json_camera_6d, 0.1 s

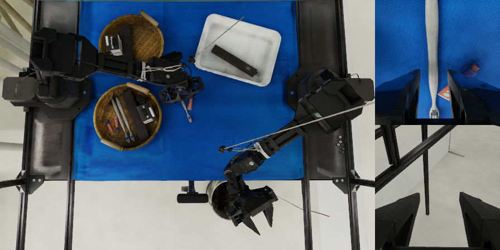R 230 309 787, 49 86 14, -86 51 -7, 38. L -23 -103 953, -1 12 99, 93 -38 5, 25. Camera 958, 1 -12 -99
{"right": {"position": [0.230, 0.309, 0.787], "rotation": [0.133, 0.086, -0.987, -0.860, 0.506, -0.072], "gripper": 0.038}, "left": {"position": [-0.023, -0.103, 0.953], "rotation": [-0.380, -0.919, 0.104, 0.925, -0.377, 0.050], "gripper": 0.025}}

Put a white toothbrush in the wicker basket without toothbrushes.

{"right": {"position": [0.230, 0.309, 0.787], "rotation": [0.134, 0.086, -0.987, -0.859, 0.507, -0.072], "gripper": 0.039}, "left": {"position": [-0.024, -0.100, 0.972], "rotation": [-0.380, -0.919, 0.104, 0.925, -0.376, 0.052], "gripper": 0.026}}
